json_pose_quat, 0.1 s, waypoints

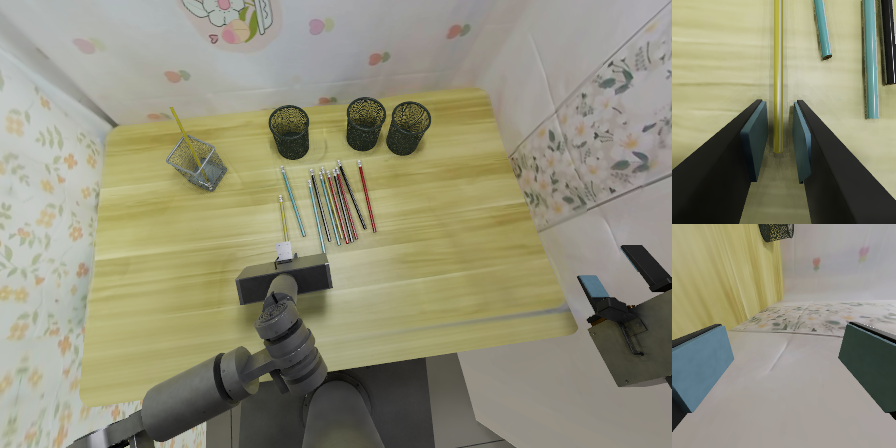R 311 -413 199, 94 -1 -35, 35 -2 94, 82. L 363 103 17, 40 6 -91, 16 -99 1, 19. Camera 251 28 640, 30 -4 -95, -2 -100 3
{"right": {"position": [0.311, -0.413, 0.199], "rotation": [0.403, 0.590, 0.573, 0.403], "gripper": 0.082}, "left": {"position": [0.363, 0.103, 0.017], "rotation": [0.014, -0.975, -0.079, -0.208], "gripper": 0.019}}

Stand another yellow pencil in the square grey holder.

{"right": {"position": [0.309, -0.413, 0.197]}, "left": {"position": [0.363, 0.104, 0.017], "rotation": [0.011, -0.975, -0.081, -0.207], "gripper": 0.020}}
